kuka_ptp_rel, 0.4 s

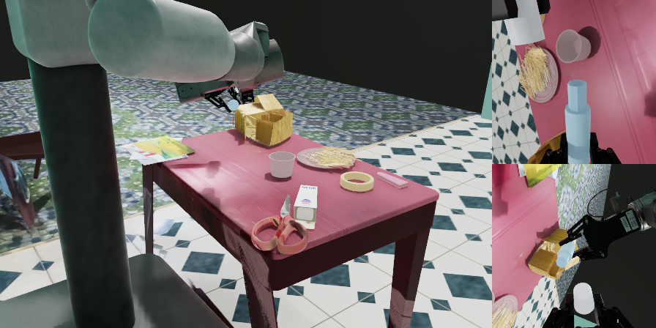R joints -10 37 -26 -103 -85 -32 -2, 348 -31 223, 45 82 -36, 2 39 92, 22. L joints -40 52 84 -102 16 16 -21, 403 88 150, 42 -48 -77, -75 29 -60, 24. Camera -217 -855 429, 54 76 -37, 82 -58 0

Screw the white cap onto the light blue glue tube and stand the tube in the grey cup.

R: GRIP(0.0)
L: PTP_REL {A1 6.85, A2 0.83, A3 -2.88, A4 -3.40, A5 -1.84, A6 0.89, A7 13.95}
L: GRIP(0.0)
